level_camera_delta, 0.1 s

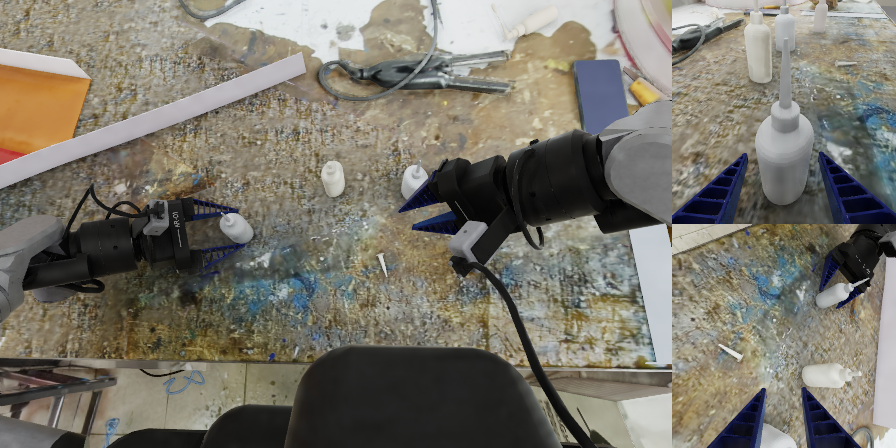R 64 576 170, -73 68 -6, -57 -56 60, 32. L -219 693 193, 93 30 23, 25 -1 -97, 61. Camera 725, -7 96 27, 100 7 0

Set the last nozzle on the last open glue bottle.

R498509494508487488499 L491495497500500499507
